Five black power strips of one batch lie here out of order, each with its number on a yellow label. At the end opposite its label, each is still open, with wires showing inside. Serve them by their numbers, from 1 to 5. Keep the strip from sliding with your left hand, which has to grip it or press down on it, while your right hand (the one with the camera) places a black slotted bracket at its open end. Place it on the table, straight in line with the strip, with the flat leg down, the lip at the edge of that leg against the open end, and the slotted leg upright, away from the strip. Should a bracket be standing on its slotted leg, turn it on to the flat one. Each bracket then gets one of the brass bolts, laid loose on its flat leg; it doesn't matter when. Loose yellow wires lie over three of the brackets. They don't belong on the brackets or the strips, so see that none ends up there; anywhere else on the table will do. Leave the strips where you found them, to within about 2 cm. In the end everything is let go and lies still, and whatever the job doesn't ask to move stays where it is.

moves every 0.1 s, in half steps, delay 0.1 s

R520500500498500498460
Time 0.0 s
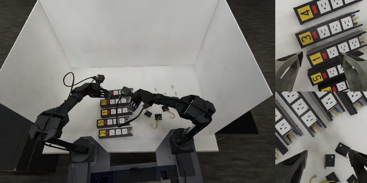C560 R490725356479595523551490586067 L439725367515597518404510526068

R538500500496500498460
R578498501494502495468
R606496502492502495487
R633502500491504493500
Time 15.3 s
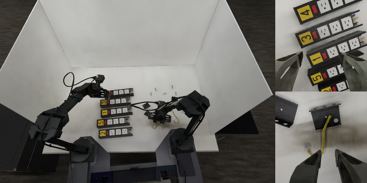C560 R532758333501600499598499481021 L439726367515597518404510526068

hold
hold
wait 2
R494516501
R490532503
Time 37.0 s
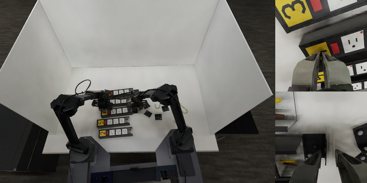C560 R495766360502600498599498511021 L434757352496598483403501524000

R489500511 L498508498
R491496509 L498508498
R491494511 L498508498
R489494511 L498510498
R491494511 L498510498
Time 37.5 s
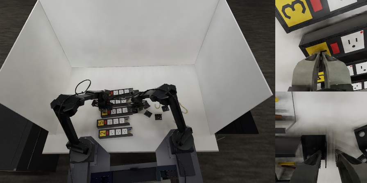C560 R495767360502600498599498511021 L434757352496598483403501524000

R493496509504498502479 L498508498
R495496506502498502479 L498508498
R498498504500500502492 L498508498
L498508498
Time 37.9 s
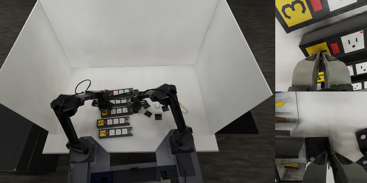C560 R494767361501600499599499512001 L434757352496598483403501524000

L498508498
L498508498
R504482502 L498510498
R504464500 L498508498
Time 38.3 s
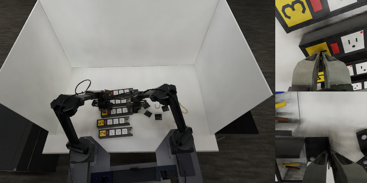C560 R494766361501600499599499512001 L434757352496598483403501524000

R520452500 L498508498
R534444499 L498510498
R531480493 L498508498
R515512489 L498510498
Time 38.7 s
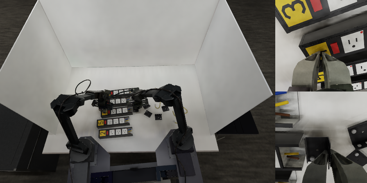C560 R497760361500600499599500513001 L434757352496598483403501524000

R499528486 L498508498
R491532485 L498508498
R489526485 L498508498
R489520487 L498510496
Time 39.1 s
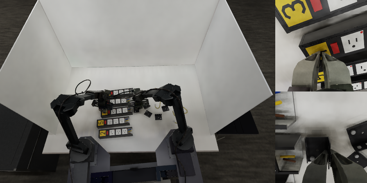C560 R497763360500600499599500512001 L434757352496598483403501524000

R493510493 L498508498
R494504495 L498508498
R496504496 L498508498
R496504496 L498508498
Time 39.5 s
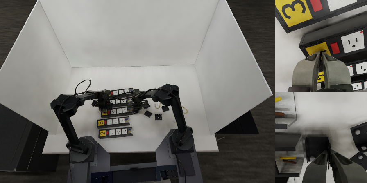C560 R496764360500600499599500512001 L434757352496598483403501524000

R496504496 L500508498
R496502496 L498508498
L498508498
L498508498
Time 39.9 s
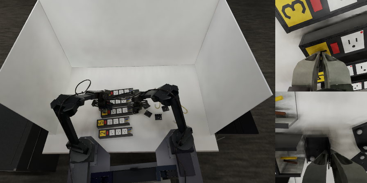C560 R495765359500600499599500512001 L434757352496598483403501524000

L498508498
L498508498
R500506500 L498508498
R498512502502502500499 L498508498
R498510500 L498510498
R498506500 L498508498
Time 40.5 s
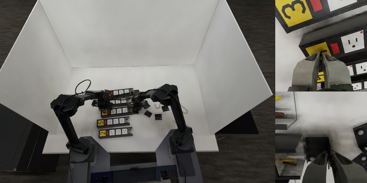C560 R495766359500600499599500511001 L434757352496598483403501524000

R496502498500500498514 L498508498
R490500499500500498507 L498508498
R486500499 L498508498
R486500497 L498508498
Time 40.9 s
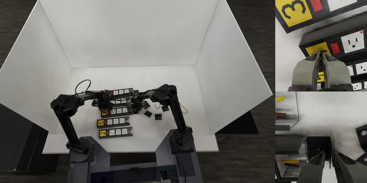C560 R494766359501600500599499511009 L434757352496598483403501524000

R492500499 L498508498
R494500497 L498508498
R494500497500498502516 L498508498
R492498499500498502516 L498508498
